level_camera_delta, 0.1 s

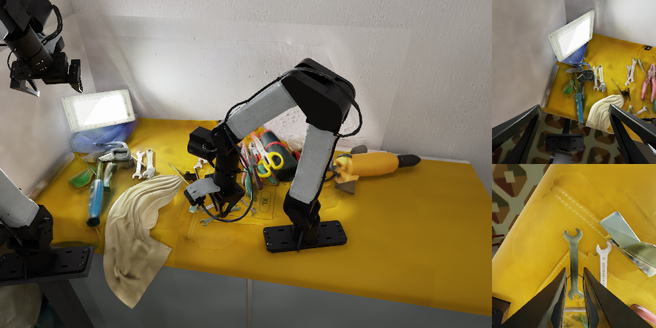R -68 678 657, -14 99 -10, -53 1 85, 25. L -455 385 777, -5 88 47, 99 -1 13, 98. Camera 696, 0 62 78, 100 0 0

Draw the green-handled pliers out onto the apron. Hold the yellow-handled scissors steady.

R500500500500500500501 L500500500
